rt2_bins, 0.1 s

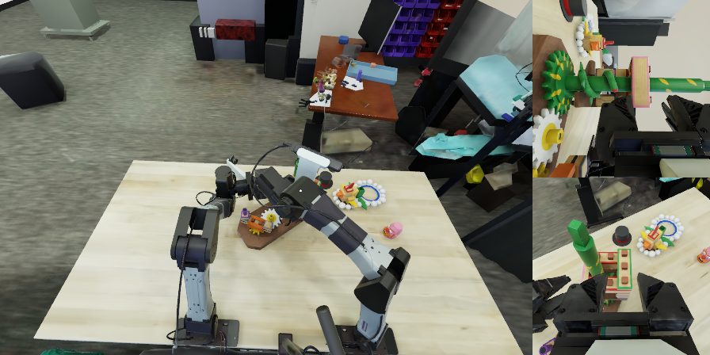R 390 -60 276, 74 -42 -52, -49 -87 1, 49. L 459 40 200, 22 -98 0, 0 0 100, 57. Camera -58 76 865, 63 1 -78, 4 -100 2

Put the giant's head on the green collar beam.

0 125 119 127 128 143 136 120 132 134 132 132 136 139 97
